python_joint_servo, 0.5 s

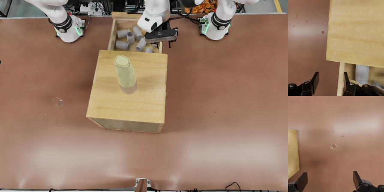R joints -6 -5 2 -93 3 89 1, 527 -548 501, 5 3 -100, -9 -100 -4, 89. L joints -26 2 -29 -106 11 101 -57, 352 118 351, 8 18 -98, -2 -98 -19, 52. Camera 854 37 1046, -34 -2 -94, 0 100 -2
right.servo_j([-0.105, -0.095, 0.026, -1.615, 0.048, 1.553, 0.025])
right.gripper.move(0.089)
left.servo_j([-0.458, 0.030, -0.502, -1.846, 0.188, 1.756, -0.993])
left.gripper.move(0.052)

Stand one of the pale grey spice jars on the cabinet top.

left.servo_j([-0.558, 0.165, -0.557, -1.758, 0.301, 1.774, -1.173])
left.gripper.move(0.053)
